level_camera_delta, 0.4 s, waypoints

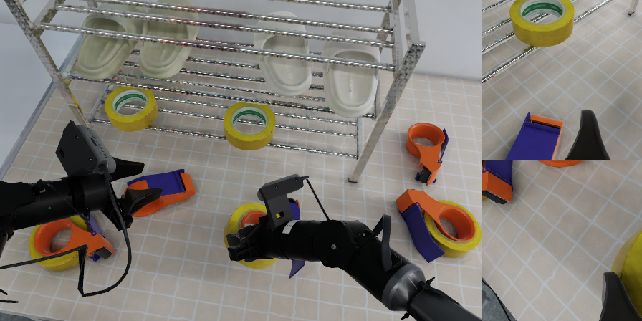R 1 620 245, -60 73 32, 77 40 50, 31. L -159 536 308, 69 53 50, 59 0 -81, 53. Camera 768, 0 84 55, 100 0 0

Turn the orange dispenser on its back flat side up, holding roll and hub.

R521442486472522544469 L567513465490530487503
